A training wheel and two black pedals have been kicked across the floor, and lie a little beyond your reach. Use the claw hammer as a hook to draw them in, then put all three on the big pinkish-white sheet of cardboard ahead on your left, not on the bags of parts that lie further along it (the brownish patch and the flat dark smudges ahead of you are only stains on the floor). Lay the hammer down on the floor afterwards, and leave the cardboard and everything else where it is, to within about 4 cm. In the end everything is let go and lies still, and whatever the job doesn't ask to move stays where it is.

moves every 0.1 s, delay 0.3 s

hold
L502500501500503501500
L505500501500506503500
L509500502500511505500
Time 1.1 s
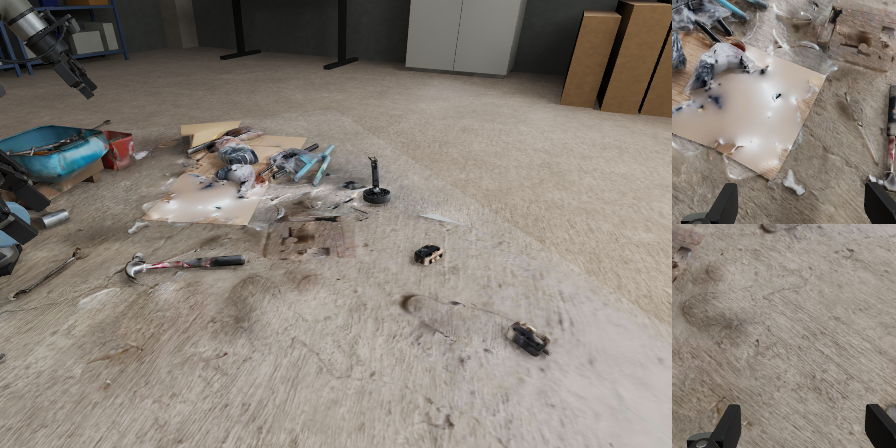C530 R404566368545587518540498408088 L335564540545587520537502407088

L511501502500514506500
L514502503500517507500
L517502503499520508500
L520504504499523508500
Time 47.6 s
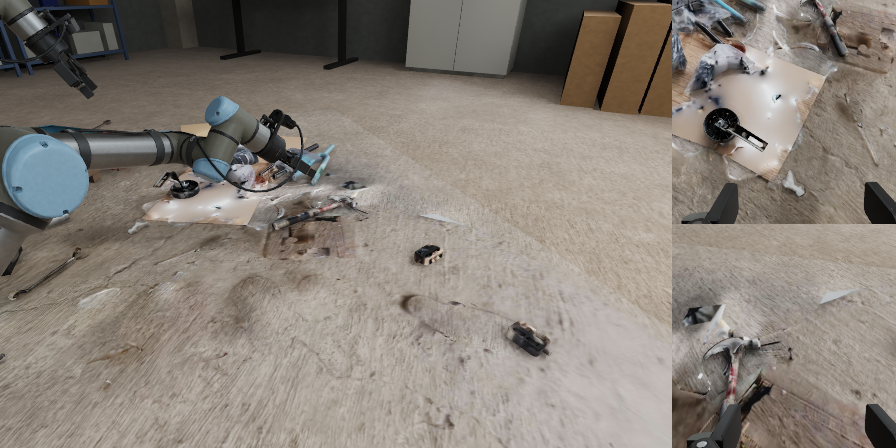C530 R479621533564563544558498418088 L335563540546587520537502407087

R487559534503498498500
R489549525
R491536517501499499500
R494523510
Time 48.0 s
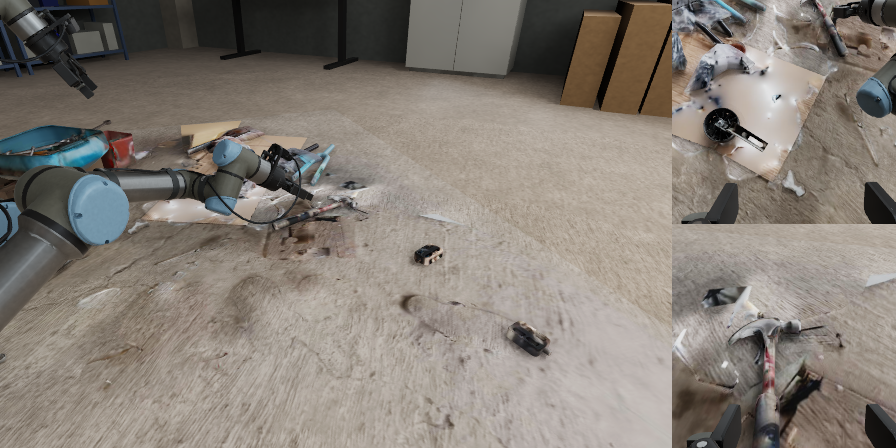C530 R475646550565559548560499420088 L335563540546587520537502407087

R497510504
R499503501
hold
hold
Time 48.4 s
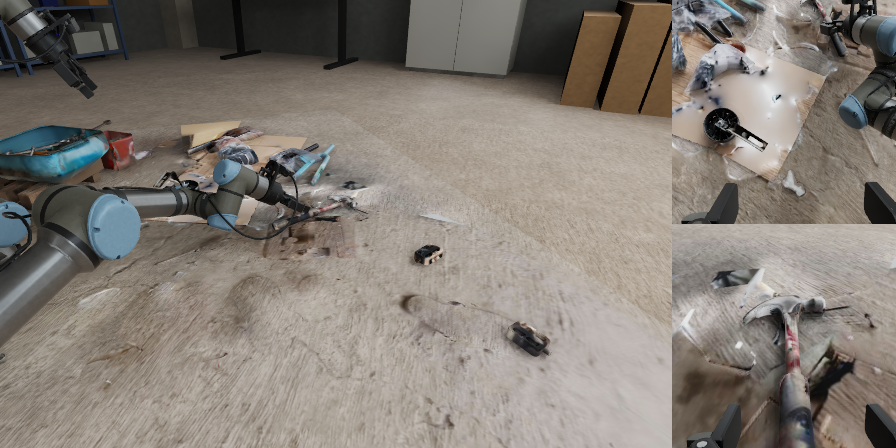C530 R473655554565558549561500421088 L335563540546587520537502407087

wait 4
R500506500500500500493
R500511500500500500493
R500516501500500500485
R500515501500499500492
R500516501500499500484
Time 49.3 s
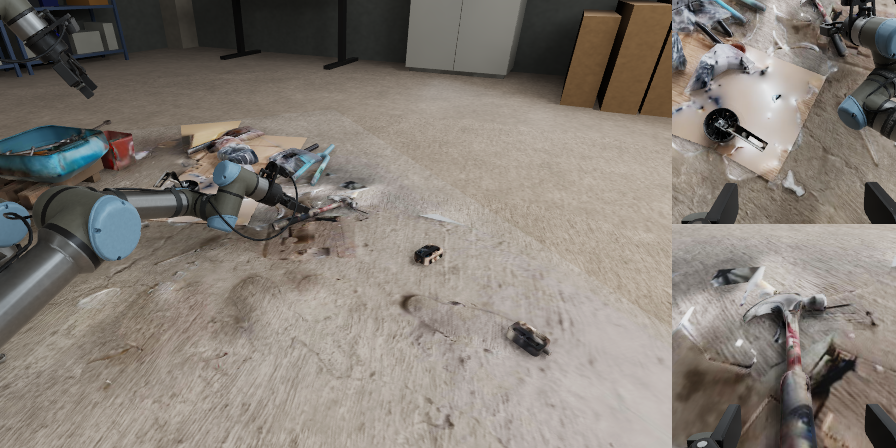C530 R473658555565558549561500421081 L335563540546587520537502407087

R500516500500499500492
R501514499500500500489
R501511500
R501508500
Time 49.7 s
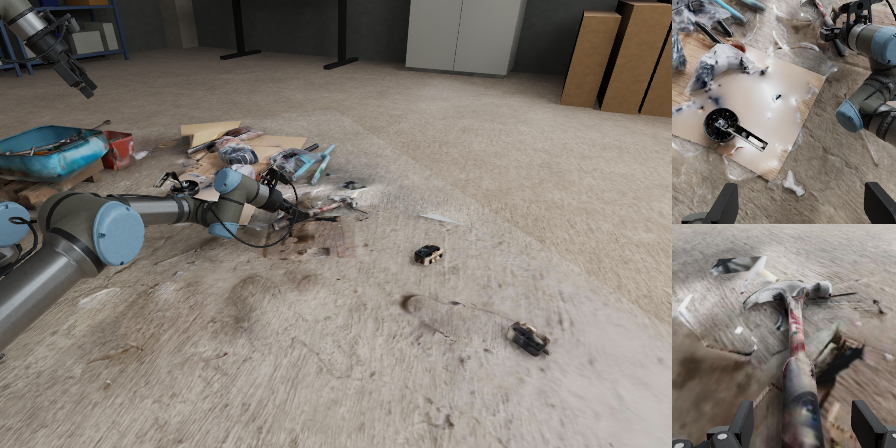C530 R472663555565558550561500421064 L335563540546587520537502407087

R501506500
R500503499
R500502499
hold
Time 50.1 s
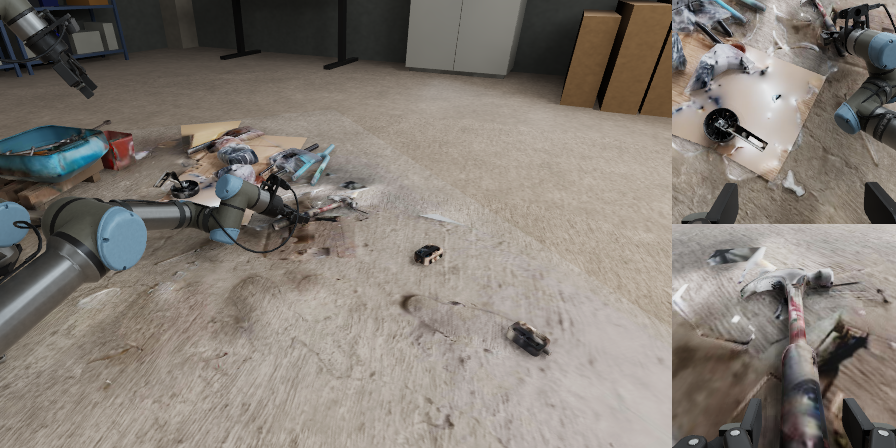C530 R472667555565558550561500421061 L335563540546587520537502407087

hold
R501500500
hold
R501500500500500500460
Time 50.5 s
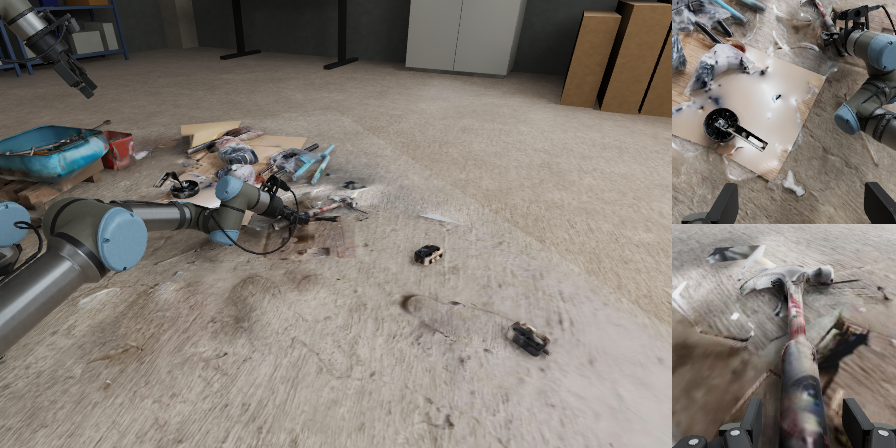C530 R472667555565558550561500421061 L335563540546587520537502407087

R500502500500500500460
R500501500500500500460
R500500500500500500460
R500498500500500500466
R500497500501500500466
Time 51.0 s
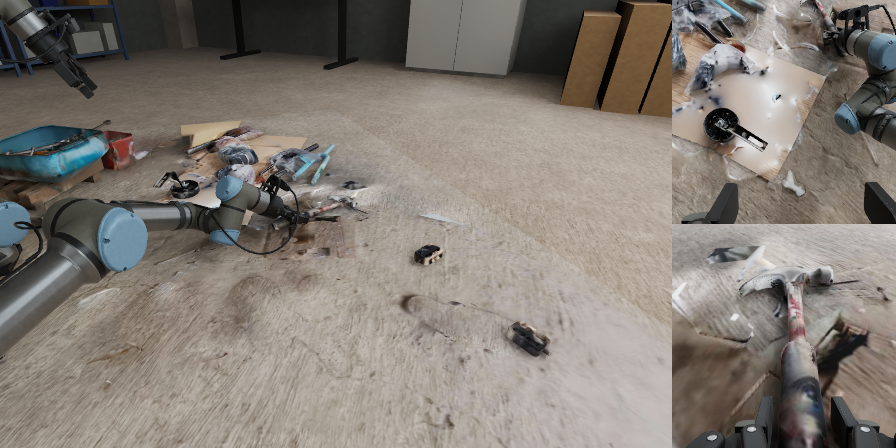C530 R472667555565558550561500421035 L335563540546587520537502407087

R500492500501500498465
R500487500502500497490
R501481500503500496490
R500476501504500496490
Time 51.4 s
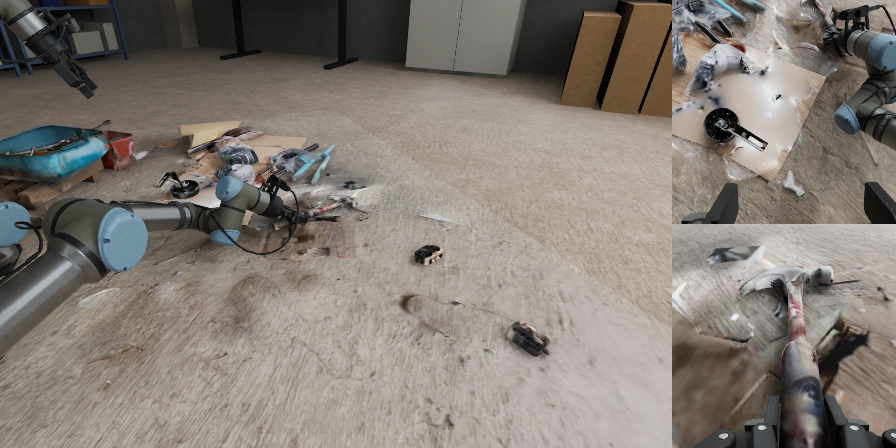C530 R472667555565557550562500421035 L335563540546587520537502407087

R500475502504500496490
R500476502504500496490
R500476502504500496490
R500476501504500496490
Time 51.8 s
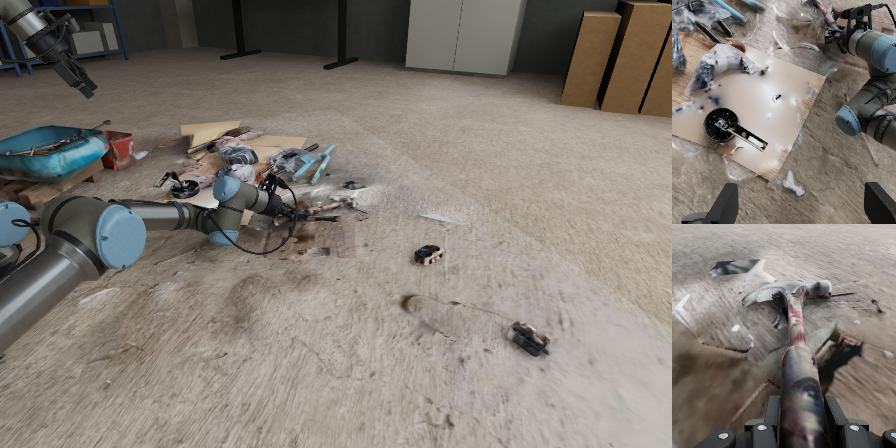C530 R473662554567553552561499421035 L335563540546587520537502407087

R500475502504498496490
R500475502504495496490
R500476502504493495490
R500476501505493495490
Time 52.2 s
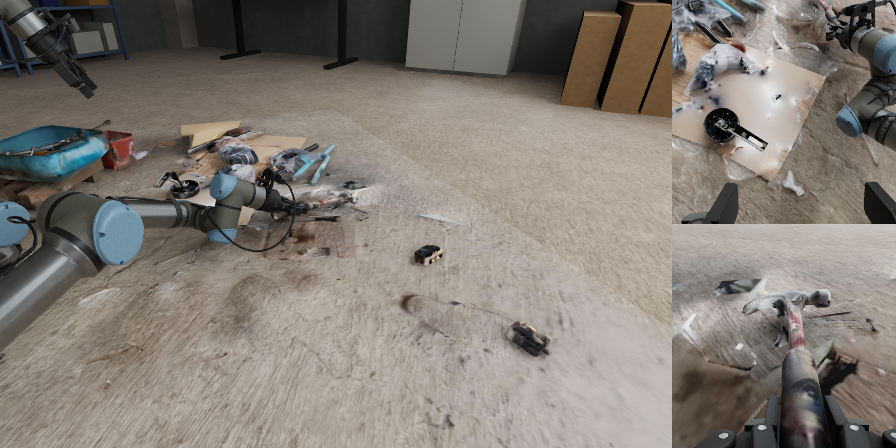C530 R473657555569548554562500421035 L335564540546587520537502407087

R500476501505493496490
R500475501505493496490
R501478501503494497490
R500481501503496497490
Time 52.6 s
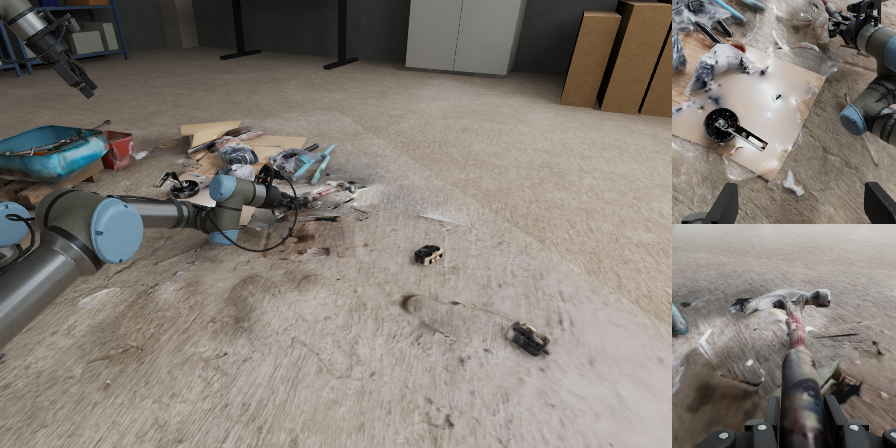C530 R472651555566542562568500427035 L335564540546587520537502407087

R500486501502498499490
R500489500
R501492501
R500492501
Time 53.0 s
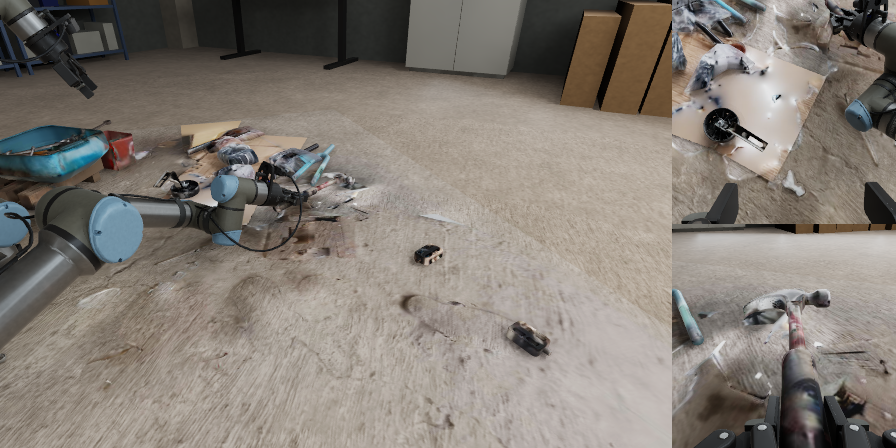C530 R472647555563539567573500431035 L335564540546587520537502407087

R500492501
R500494500
R500494500
R500496501
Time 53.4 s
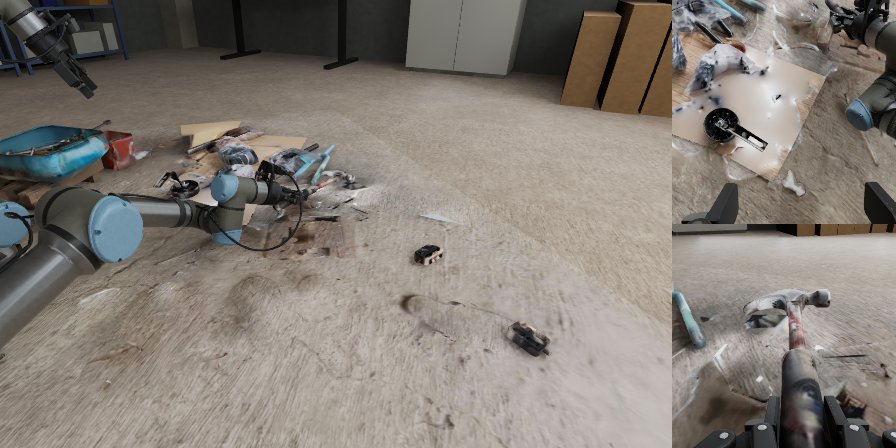C530 R472646555563539567573500431035 L335564540546587520537502407087

R500498500
hold
hold
hold
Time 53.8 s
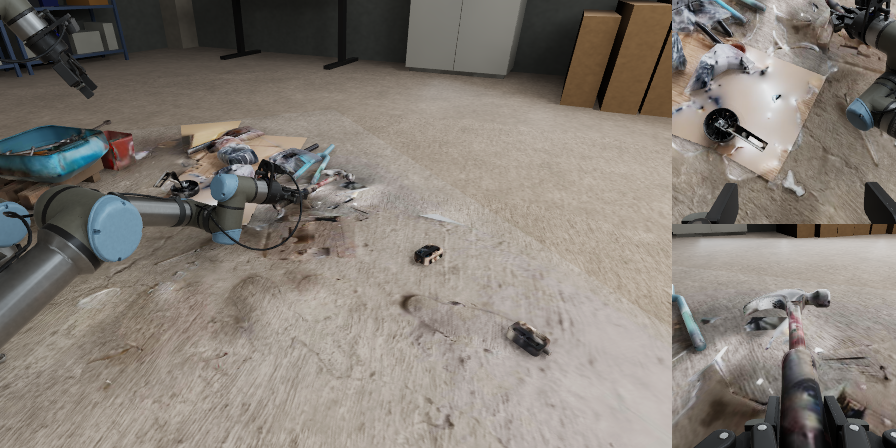C530 R472644555563538567573500431035 L335564540546587520537502407087

hold
R520500487500502500490
R571502449499509500490
R633505396499518501490
R605510414498515501490
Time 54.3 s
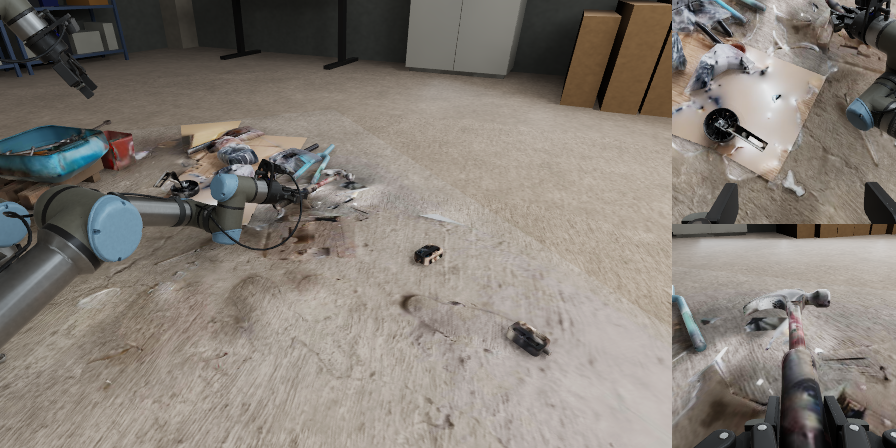C530 R473644555564538567573500431035 L335564540546587520537502407087

R615511389499517501490
R619511367498519502490
R606509379499517501490
R578509395499514502490
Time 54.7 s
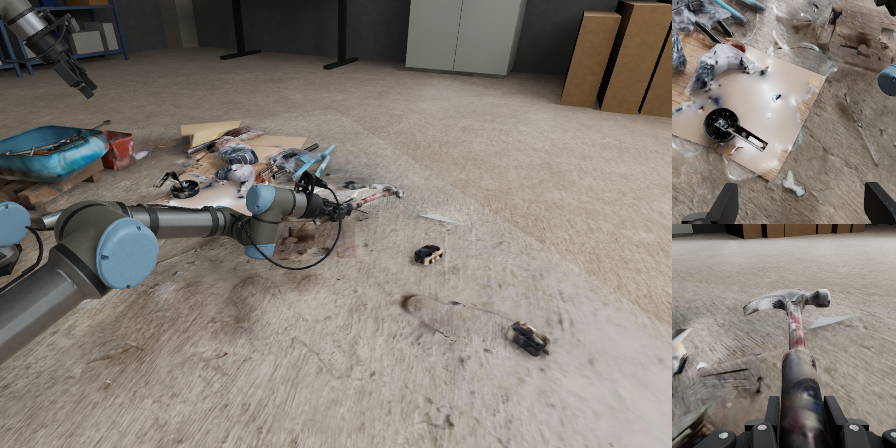C530 R510645525574539555559500420035 L335564540546587520537502407087

R547508430499508501490
R541507438499508501490
R509506484
R499505501
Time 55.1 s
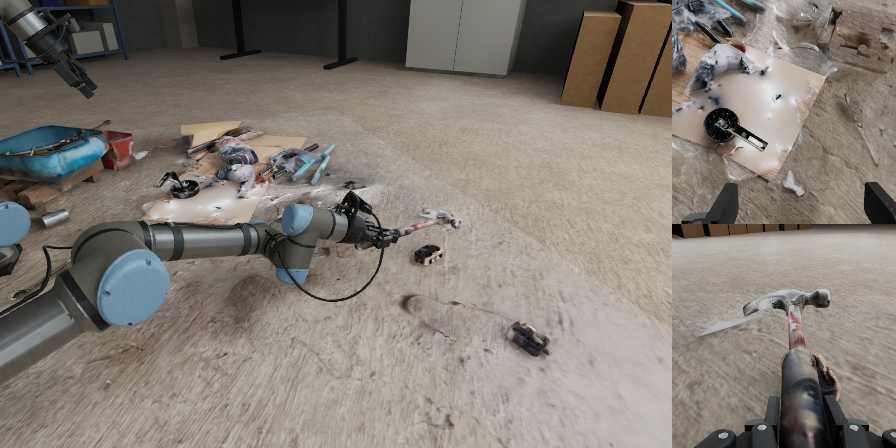C530 R547646480584540537540500409035 L335564540546587520537502407087

R500505500
R500505500
R500505500
R500504500
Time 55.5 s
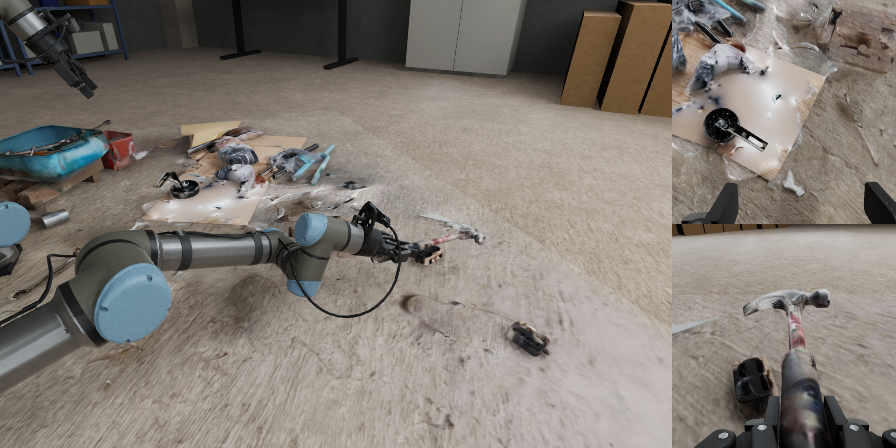C530 R550647476584540536539500408035 L335564540546587520537502407087

R500502500
hold
hold
hold
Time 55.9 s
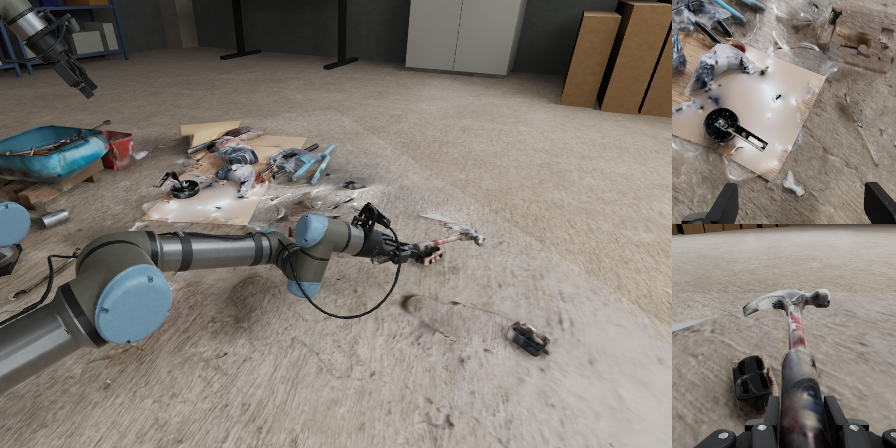C530 R550648476584541536539500408035 L335564540546587520537502407087

R500505498499498502490
R501509497499496503490
R500514497498496505490
R500513499498498505490
R500517500497500505490
R501515500497501505490
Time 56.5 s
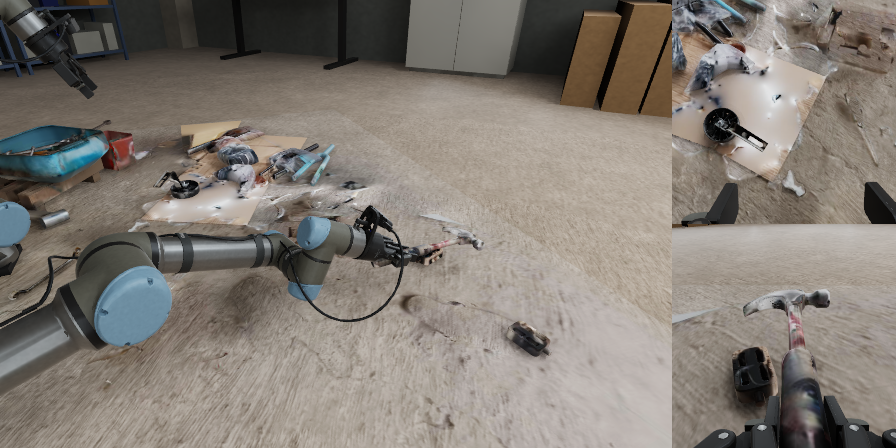C530 R550650475581544538542500409035 L335564540546587520537502407087

R500515499497500505490
R499515500498500505490
R499516500498500505490
R500516500498500505490
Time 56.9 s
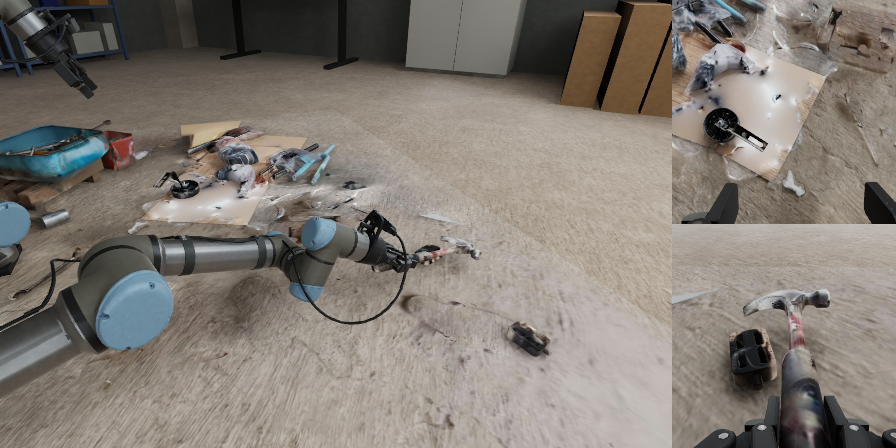C530 R550656475578551536542500409035 L335564540546587520537502407087

R500514499498500504490
R500512499499500503490
R498509496499497502490
R496505494499494501490
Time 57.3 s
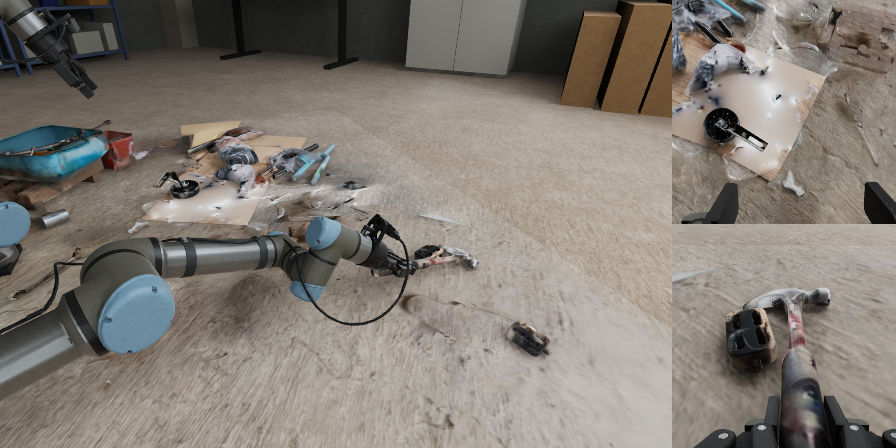C530 R549661475575556535543500410035 L335564540546587520537502407087

R494503490499490500490
R493496489500488500490
R493495487501487500490
R492496487500487500490
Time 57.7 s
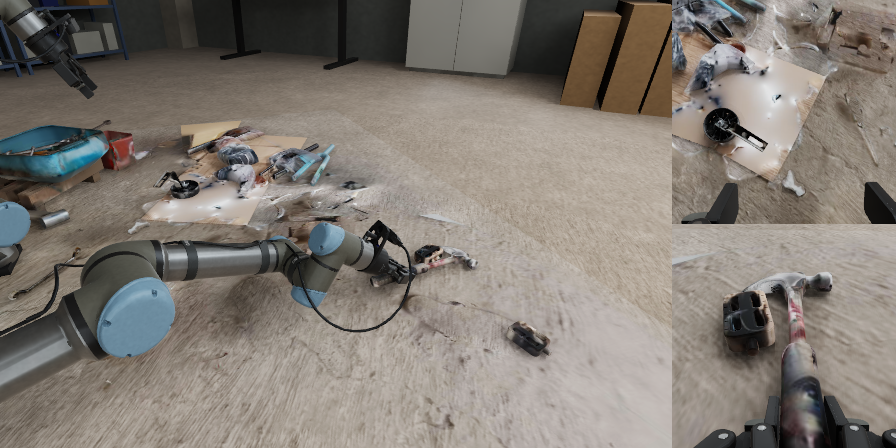C530 R548665473572558539548500412035 L335564540546587520537502407087

R492496487500487499490
R492496487500487499490
R492496487501487499490
R492496487500488500490
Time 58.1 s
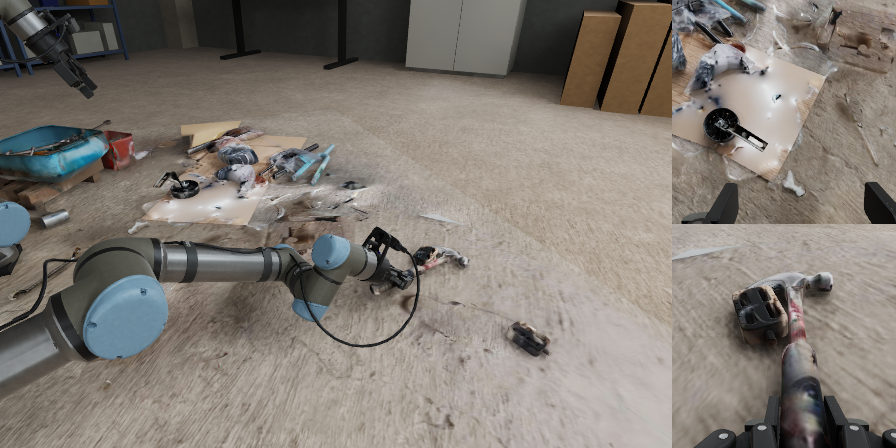C530 R545665468564558550562500421035 L335564540546587520537502407087

R491497487500488500490
R492496487500488500490
R492497487500488500490
R492497487500488500490
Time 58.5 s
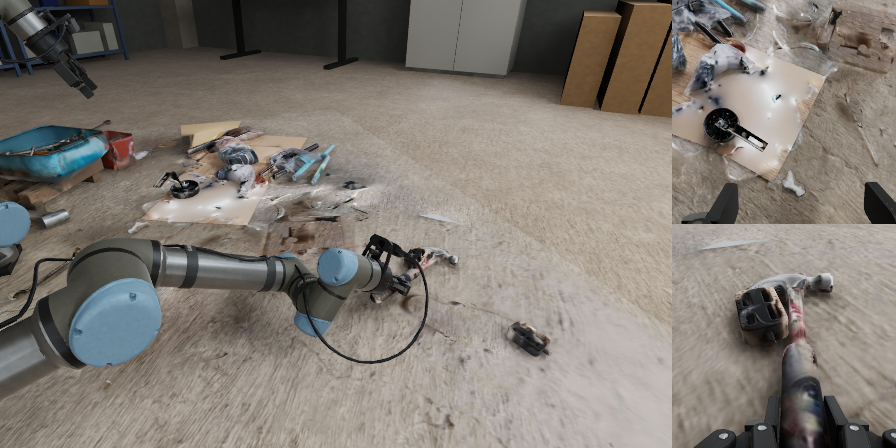C530 R542665463555558560573500432035 L335564540546587520537502407087

R491497487500488500490
R491497487500488499490
R491497487500488499490
R492497487500489500490
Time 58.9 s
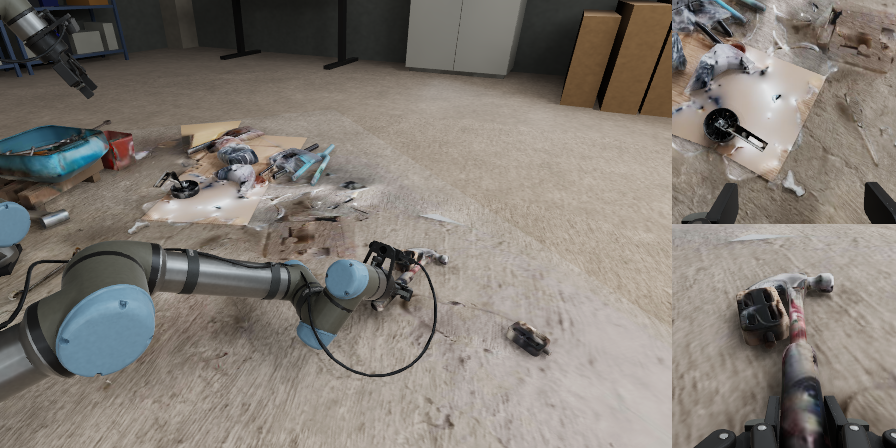C530 R539665458545558568583500444035 L335564540546587520537502407087

R492497486500489500490
R492496487500489500490
R492496487500489499490
R492497487500489500490
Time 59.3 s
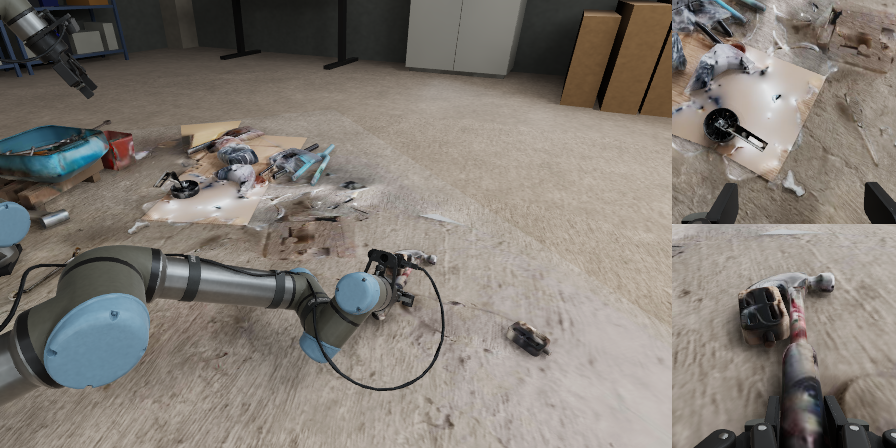C530 R536665454535558573590500456035 L335564540546587520537502407087

R492496486501490500490
R492496486501490500490
R492497486500490500490
R492497487500490499490
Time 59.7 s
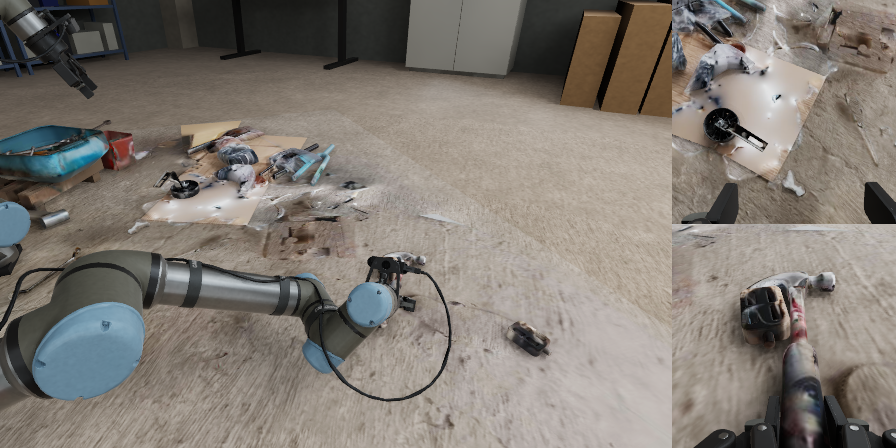C530 R533665449525558578595500469035 L335564540546587520537502407087

R492495487500490499490
R491496487500491499490
R491497486500491500490
R492496486500492500490
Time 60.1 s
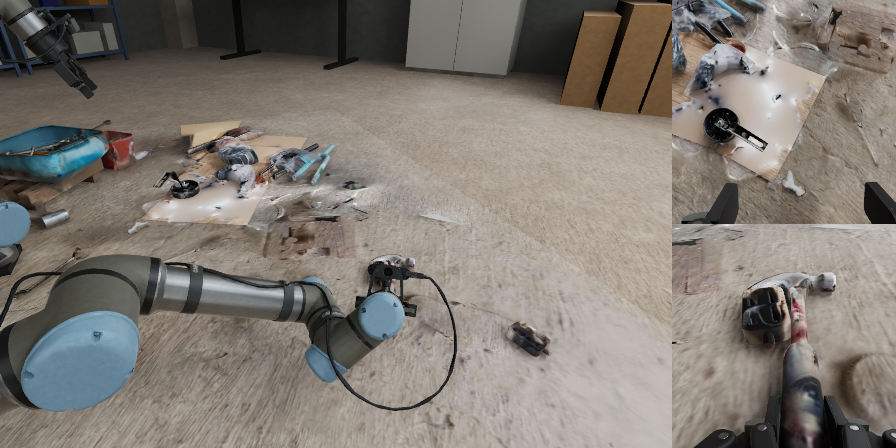C530 R530665444515557580598500481035 L335564540546587520537502407087

R492497486500492500490
R492496487500492500490
R493496487501493500490
R493497487501495500490
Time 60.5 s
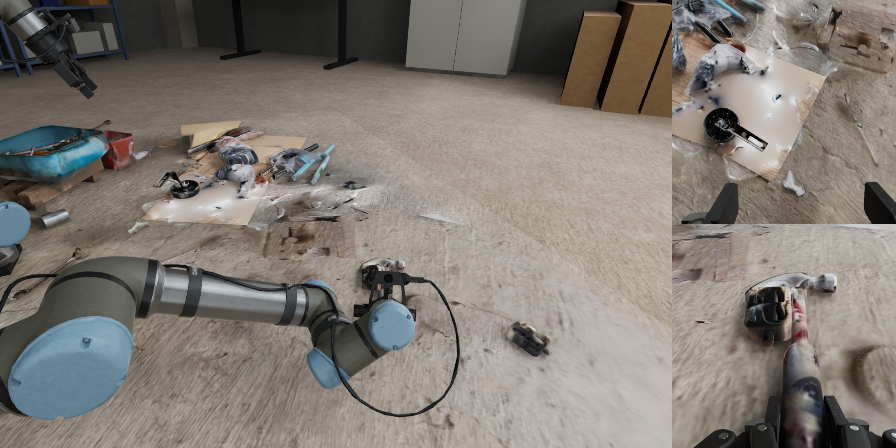C530 R527665439507558581600500492035 L335564540546587520537502407087

R498496492500501499490
R501497497500506499490
R506497502500512500490
R506497505500513500490
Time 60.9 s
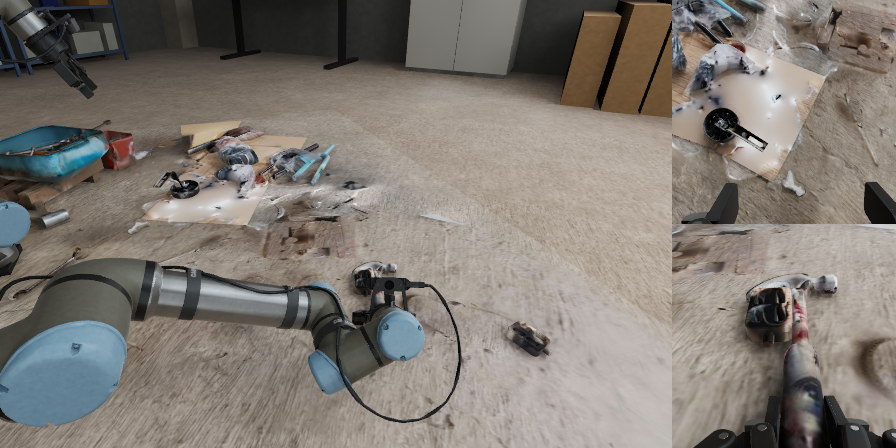C530 R524665434501557582600500498035 L335564540546587520537502407087

R507497506500514500490
R507497505500514500490
R507497502500514500490
R506496499500514500490
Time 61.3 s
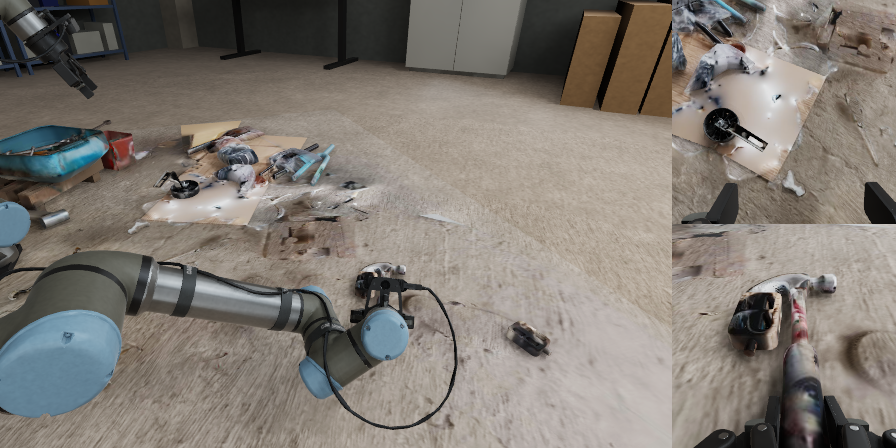C530 R527665435514558580598500482035 L335564540546587520537502407087

R506497493500514499490
R506497489500514500490
R506497486500514500490
R506496486500513500490
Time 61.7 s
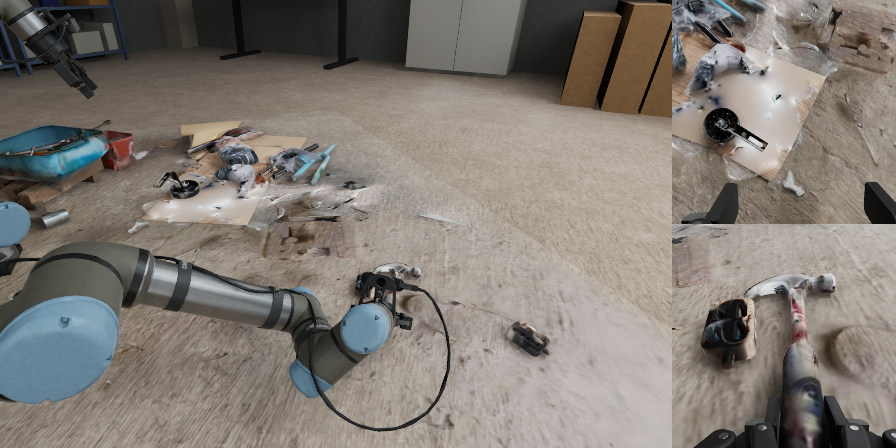C530 R529665435527558577594500467035 L335564540546587520537502407087

R505497485500514499490
R506497485500514499490
R505497485501514500490
R506497485501514500490
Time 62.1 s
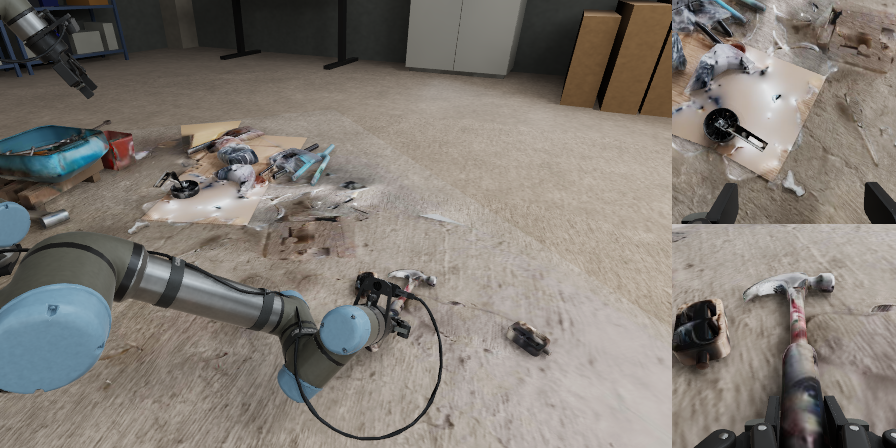C530 R531665429541558570586500449035 L335564540546587520537502407087

R505497485500514500490
R506497485500514500490
R506497485500514500490
R506497485500514499490
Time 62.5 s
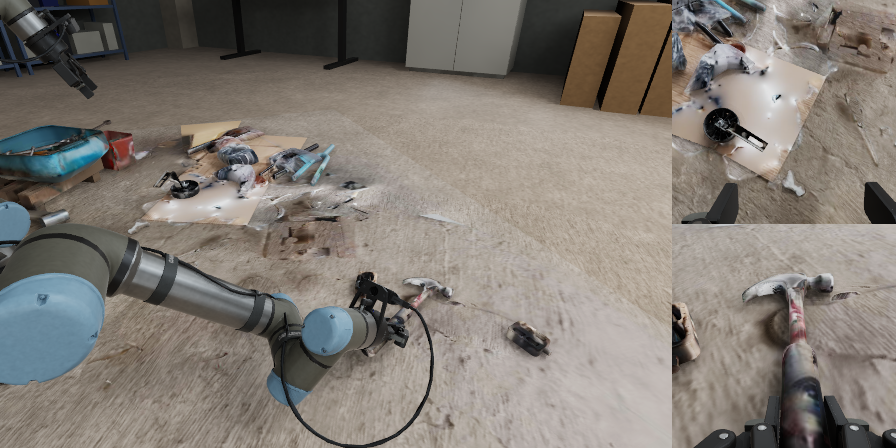C530 R533665424554558562575500434035 L335564540546587520537502407087

R505497485500514499490
R505496485500514500490
R506496485500514500490
R506497485500514500490
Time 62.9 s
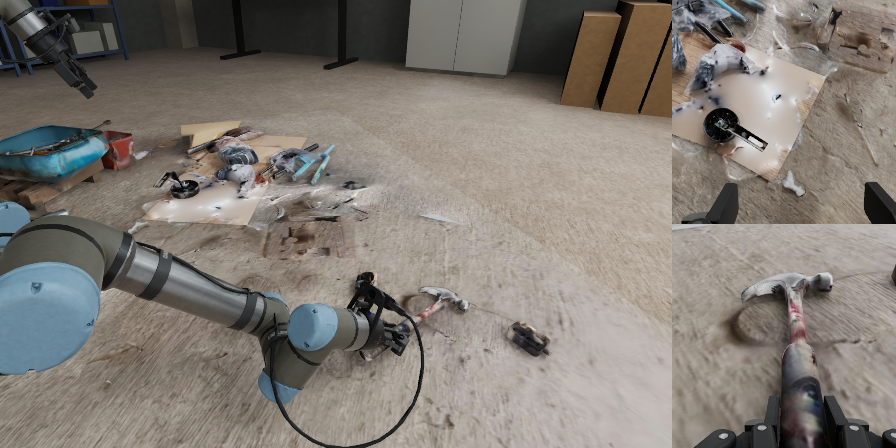C530 R536665418564558551563500422035 L335564540546587520537502407087

R506497485500513499490
R506497485500513500490
R504497491500509499490
R503497491500509500490
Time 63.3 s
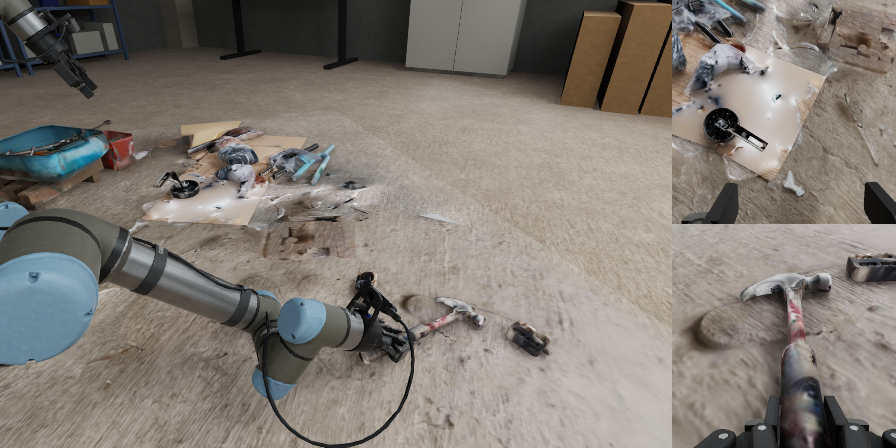C530 R538665412572558539548500412035 L335564540546587520537502407087

R503497491500509500490
R503498490500509500490
R504498491500508500490
R503498492500508499490
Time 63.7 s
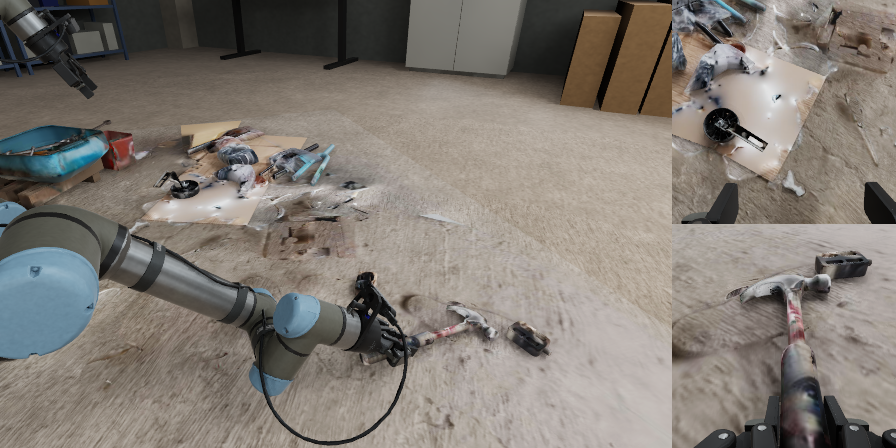C530 R539664408576558530536500407035 L335564540546587520537502407087

R504498491500508500490
R502497494500506499490
R503498494500505500490
R503498495500506500490
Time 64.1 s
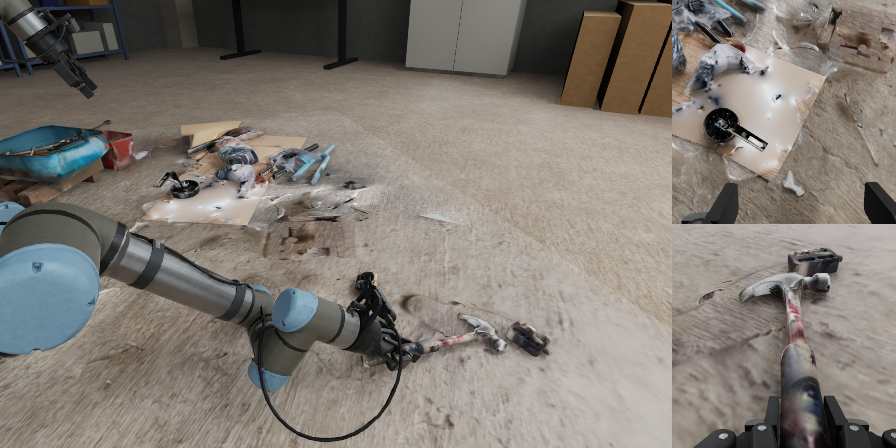C530 R540664405579557521527499404035 L335564540546587520537502407087

R503498494501506500490
R502499495500506500490
R502499495500505500490
R502499497
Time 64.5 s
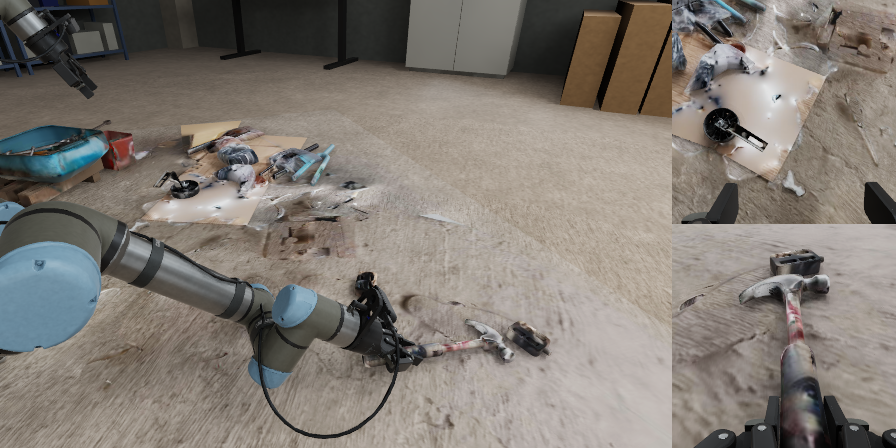C530 R541664403580558516520500402035 L335564540546587520537502407087

R502499497500502500490
R502499497500502500490
R503500496500503500490
R503501497500504500490
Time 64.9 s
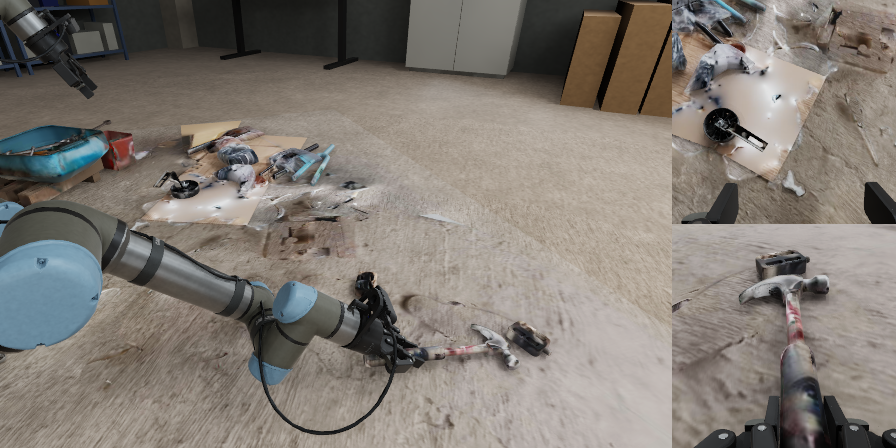C530 R542664401581558512515500401035 L335564540546587520537502407087

R502501498500503500490
R501501498500503500490
R501501498
R502501497500503500490
